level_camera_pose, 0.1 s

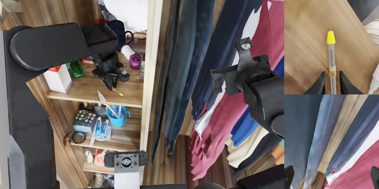R 267 371 443, -6 37 93, 94 -29 18, 99. L -99 571 546, 12 99 -11, -68 0 -74, 19. Camera 977, 3 75 66, 100 -3 0
R567593361494537593594471518099 L475643386512599489432500426019

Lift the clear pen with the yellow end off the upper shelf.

L476643387512599489432501427000
